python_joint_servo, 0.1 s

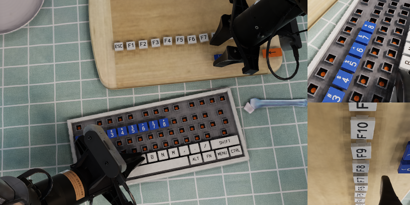R joints 15 125 -84 38 56 76, 388 -106 52, -4 50 -86, -100 -7 1, 36. L joints -42 106 -13 14 -56 1, 200 51 31, 43 -69 -58, -85 -53 0, 0. Camera 12 5 872, 33 1 -94, -3 -100 -3
right.servo_j([0.261, 2.176, -1.463, 0.658, 0.972, 1.329])
right.gripper.move(0.036)
left.servo_j([-0.725, 1.854, -0.229, 0.242, -0.969, 0.024])
left.gripper.move(0.000)

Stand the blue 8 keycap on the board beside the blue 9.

right.servo_j([0.403, 2.074, -1.322, 0.677, 0.907, 1.381])
right.gripper.move(0.044)
left.servo_j([-0.729, 1.857, -0.227, 0.233, -0.939, 0.019])
